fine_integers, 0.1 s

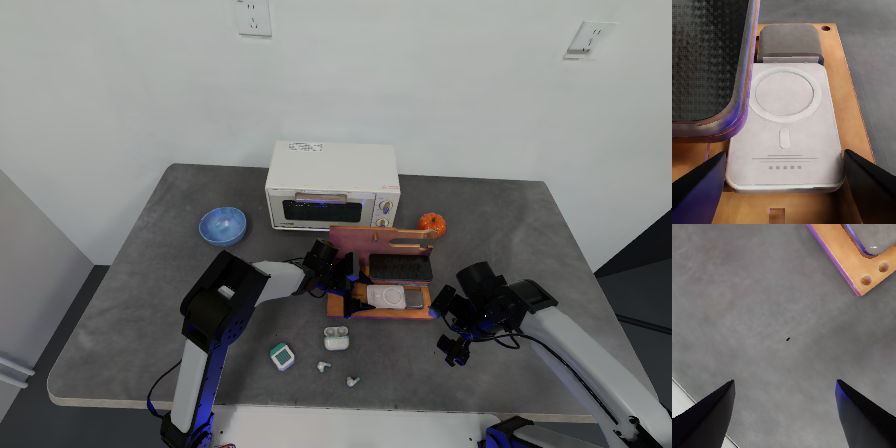R 197 -219 117, 12 13 -98, 78 -63 1, 57. L 343 -62 26, 0 -85 -53, -100 0 0, 66. Camera -70 46 812, 64 -1 -77, 2 -100 3
19658,-21862,11668,-27620,-13252,-2486,5664,34277,-6160,2618,16058,-16042,8962,6630

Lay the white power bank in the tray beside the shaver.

18911,-19622,10942,-26453,-15614,-2351,4600,34115,-5358,3521,16056,-16042,8926,7836
